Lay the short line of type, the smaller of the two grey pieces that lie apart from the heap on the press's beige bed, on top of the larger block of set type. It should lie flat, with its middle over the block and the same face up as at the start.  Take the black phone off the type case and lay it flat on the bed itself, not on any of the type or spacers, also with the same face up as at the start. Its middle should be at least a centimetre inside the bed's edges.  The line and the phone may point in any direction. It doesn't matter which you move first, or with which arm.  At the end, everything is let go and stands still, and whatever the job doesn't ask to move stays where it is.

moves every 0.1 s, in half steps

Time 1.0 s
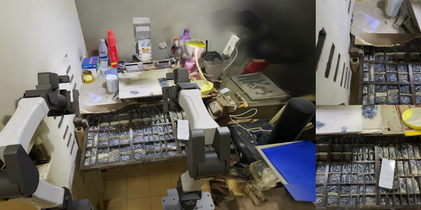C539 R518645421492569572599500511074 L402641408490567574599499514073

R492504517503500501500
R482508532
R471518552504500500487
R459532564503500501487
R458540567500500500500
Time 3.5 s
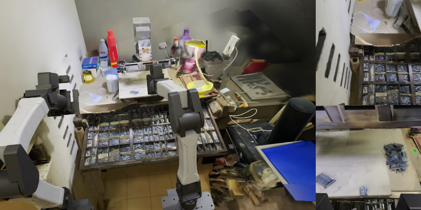C539 R493653468487550585599501514032 L402641408490567574599499514073

R489532514
R492534506
R493534503
R492534501
R494534501
R495532502
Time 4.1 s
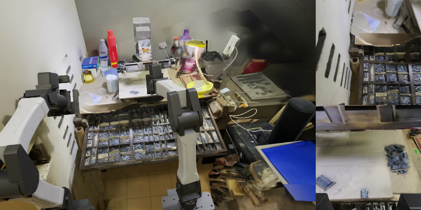C539 R492654469488551585599501514032 L402641408490567574599499514073

R496528502
R498518501
R500504500
hold
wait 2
R496504515502498499500
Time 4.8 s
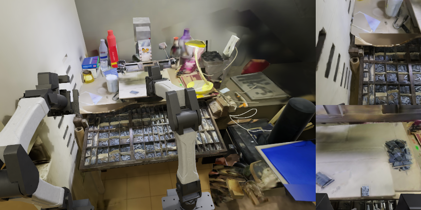C539 R492657469489553584599500513032 L402641408490567574599499514073

R491510530502494499500
R488518542500492500500
R489522544499490498500
R492518541499490498500
R495512524499490498500
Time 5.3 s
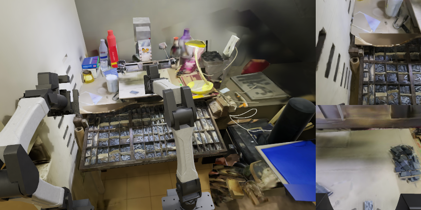C539 R489659477487552585599500515032 L402641408490567574599499514073

R499514513499492498500
R502518510499492498500
R503522512499494498500
R504524514499494498500
R505516511
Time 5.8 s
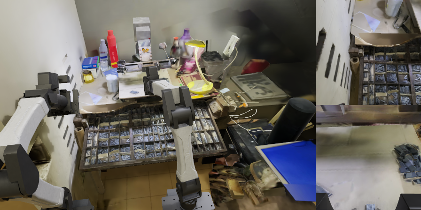C539 R488663479486553584599500517032 L402641408490567574599499514073

R506514508
R508512508
R508518508
R508522503
R511524500
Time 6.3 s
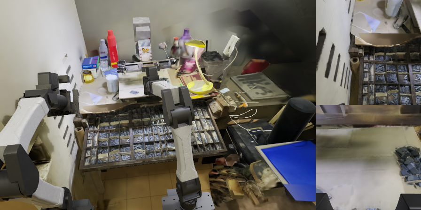C539 R487663480485551585599500517032 L402641408490567574599499514073

R510522498497496499500
R510520498
R512522497495496498500
R513526494495496498500
R513524494495496498500
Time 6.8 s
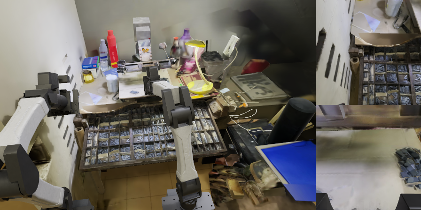C539 R488663481484550585598501518032 L402641408490567574599499514073

R510524493495498498500
R504520494
R500514496
R500512496
R500512496
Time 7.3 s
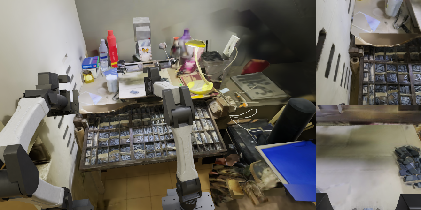C539 R489664481484550585598500519032 L402641408490567574599499514073

R500512496
R500512496
R500512496
R500512496
R500512496
R500512496
R500512496
R500508496496500500482
R500502496496500500481
R498502496496500500489
R498502496
R498502496
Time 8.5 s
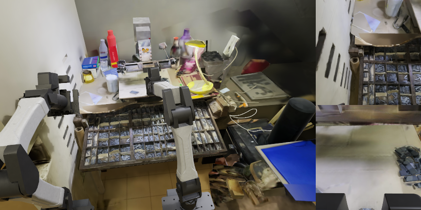C539 R489664481483550585598500519012 L402641408490567574599499514073

R500502496
R500502496497500499506
hold
hold
hold
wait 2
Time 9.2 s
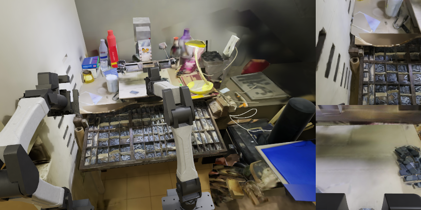C539 R489664480483551585598500519012 L402641408490567574599499514073

R497486499504500500490
R498470501510500502490
R492454497514500502490
R487436495519500504490
R461438487514498502490
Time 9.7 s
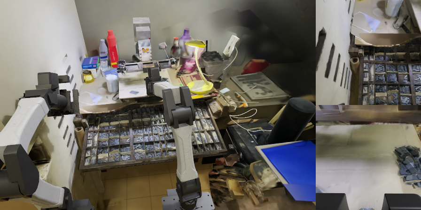C539 R489664480483550585598500519011 L402641408490567574599499514073

R434438479510494502490
R422436478510492502490
R414436484509492505490
R423436490510494507490
R432436500512496508490
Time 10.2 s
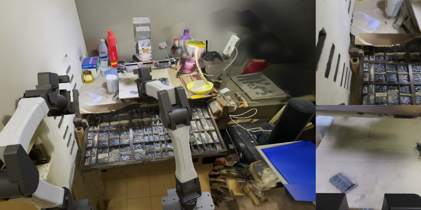C539 R476663473480556580597498526011 L402641408490567574599499514073

R443436510515498509490
R455440516515502509490
R469442518517504508490
R471442519517504508490
R471440519516504506490
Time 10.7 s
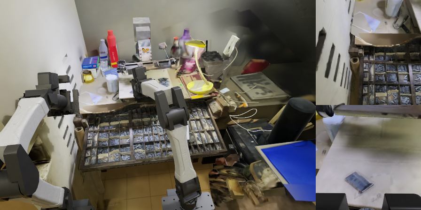C539 R471663471478558579596499528011 L402641408490567574599499514073

R469440518516502506490
R467440519517502508490
R469440518517502508490
R471440519517502508490
R476440519518504507490
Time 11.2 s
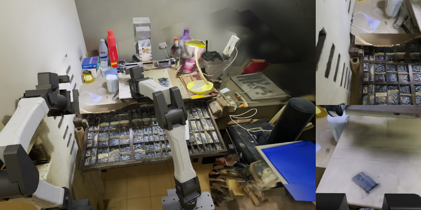C539 R468663470477559577596499529011 L402641408490567574599499514073

R478440520519504509490
R482440523519504509490
R484442523518504507490
R484442523518504507490
R484440523519504509490
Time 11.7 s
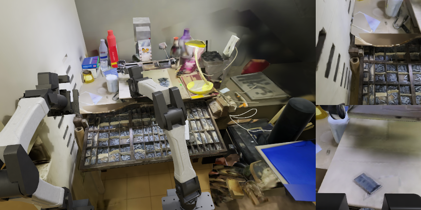C539 R466661471477557579596499528011 L402641408490567574599499514073

R487448519517504508490
R494464511509502505490
R498478505
R499484503
R502496499
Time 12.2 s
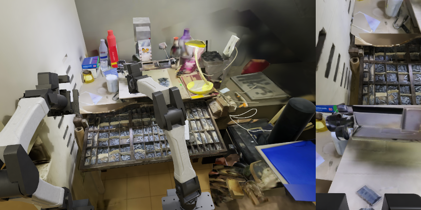C539 R465656473477552582596500527011 L402641408490567574599499514073

hold
hold
R498502514
R494504531
R494506531
R496524530
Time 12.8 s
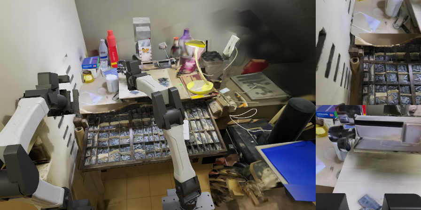C539 R463653476476550583596500527011 L402641408490567574599499514073

R499536527
R498536529
R500534524
R503528523
R505528517
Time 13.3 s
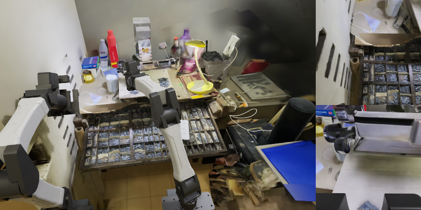C539 R461656481477551583596500527011 L402641408490567574599499514073

R506530515
R508536512
R508534512
R509530511
R510530509
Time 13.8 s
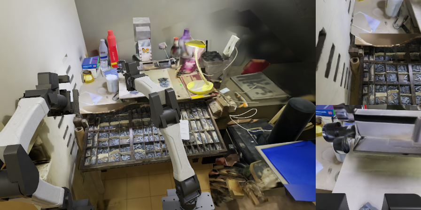C539 R461657481477551583596500527011 L402641408490567574599499514073

R510530509
R512530508
R512530508
R510528507
R505520502
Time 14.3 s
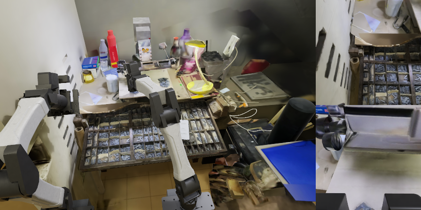C539 R463660483478552582597500526011 L402641408490567574599499514073

R499512498
R497504497
R498504496
R500504496
R500504496
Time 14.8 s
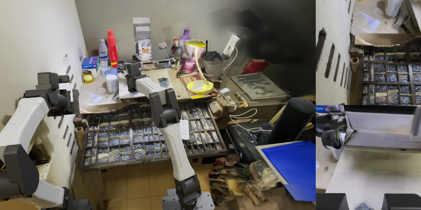C539 R463661483477552582596500527011 L402641408490567574599499514073

R500504496
R500504496
hold
hold
R497496499
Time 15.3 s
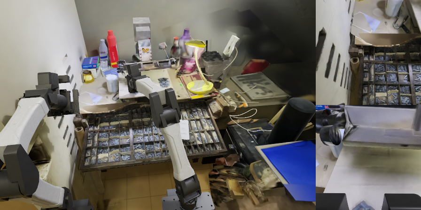C539 R463662482477553582596500527011 L402641408490567574599499514073

R498494501
R500494500
R500494500503502501514
R500494500503502501513
R500496500500502500512
R500494500
R500492500
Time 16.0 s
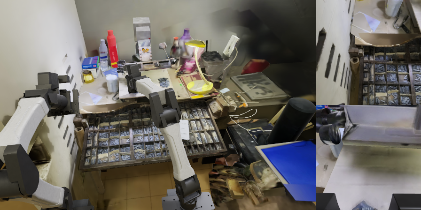C539 R463662483477553582596500527023 L402641408490567574599499514073

R500492500
R501492502
R503478501505502502500
R503466501511500504500
R503448501518502505500
R505434496521502508500
R525430472514510516500
R543434448506518524500
